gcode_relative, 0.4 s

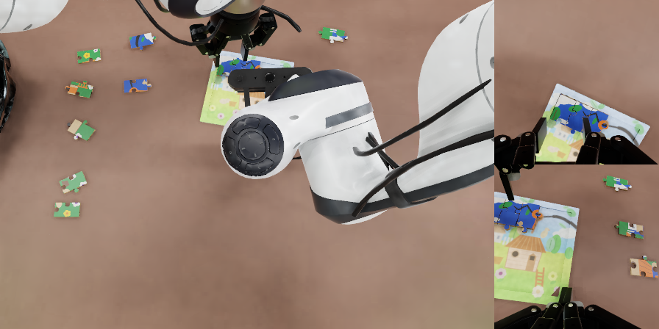R 361 -87 19, 44 -15 -88, -1 -99 16, 0. L 481 9 50, -1 7 -100, 26 -96 -7, 46. Camera -4 -24 866, 33 0 -94, 3 -100 1

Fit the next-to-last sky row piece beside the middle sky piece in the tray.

T2 G91 G1 X-8.2 Y46.0 Z-2.3 A0.4 B-0.1 C22.9 S46.5
